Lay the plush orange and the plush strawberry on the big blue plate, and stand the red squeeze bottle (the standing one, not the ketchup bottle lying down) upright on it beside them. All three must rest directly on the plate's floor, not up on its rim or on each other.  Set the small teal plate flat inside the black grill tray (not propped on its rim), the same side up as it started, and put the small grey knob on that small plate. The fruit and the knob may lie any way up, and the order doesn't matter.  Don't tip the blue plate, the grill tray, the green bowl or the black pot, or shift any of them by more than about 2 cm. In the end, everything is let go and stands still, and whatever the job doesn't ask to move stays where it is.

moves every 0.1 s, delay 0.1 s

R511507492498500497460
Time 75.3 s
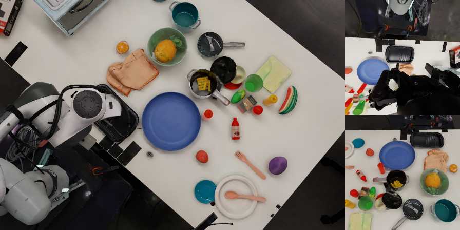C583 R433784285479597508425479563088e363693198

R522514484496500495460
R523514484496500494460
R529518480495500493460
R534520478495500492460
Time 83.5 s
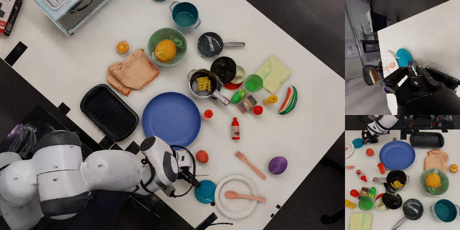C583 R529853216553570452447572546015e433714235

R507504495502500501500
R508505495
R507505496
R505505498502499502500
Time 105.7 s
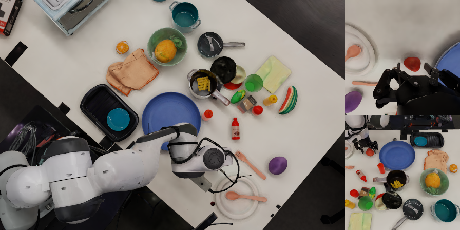C583 R535851244499600500425500566082e439719232

hold
hold
hold
R499499500500500500460
R499499500500500500460
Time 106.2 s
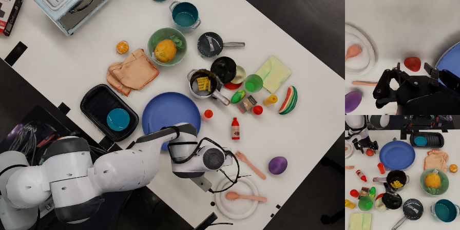C583 R535852244500600500425500566082e439719232

R499499500500500500460
R499499500500500500460
R499499500500500500460
R499499500500500500460
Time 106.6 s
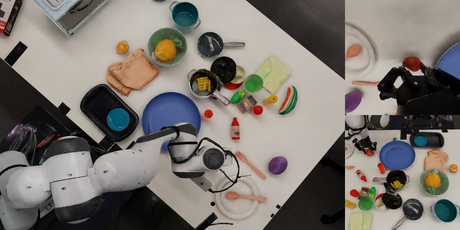C583 R535852244500600500425500566052e439719232

R499499500500500500460
R499499500500500500460
R499499500500500500460
hold
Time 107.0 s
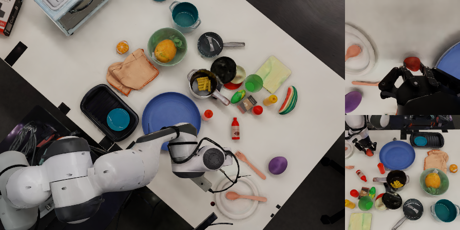C583 R535852244500600500425500566047e438718232

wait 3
R499485499
R499470500
R490452506
R480439511
R468447518
